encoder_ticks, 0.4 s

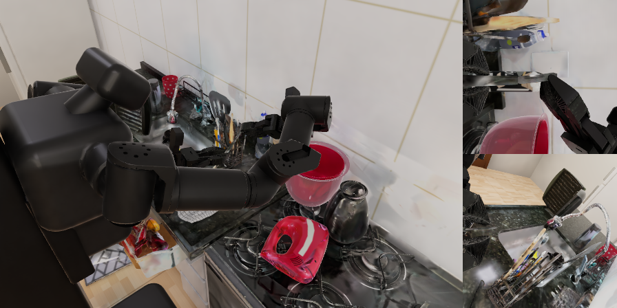R joints -76 -20 57 -62 -52 66 68, 500 42 259, -26 85 -46, 72 -14 -68, 16. L joints 18 23 -31 -136 11 23 30, 434 58 183, 97 -19 -15, -19 -98 1, 15. Camera -117 -669 890, 49 62 -61, 78 -63 -1
1186,1818,2701,1347,1452,2797,2819,16,2247,2311,1696,498,2176,2305,2390,15

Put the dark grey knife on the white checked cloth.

1154,1834,2724,1384,1488,2753,2851,16,2276,2312,1691,481,2183,2343,2409,0
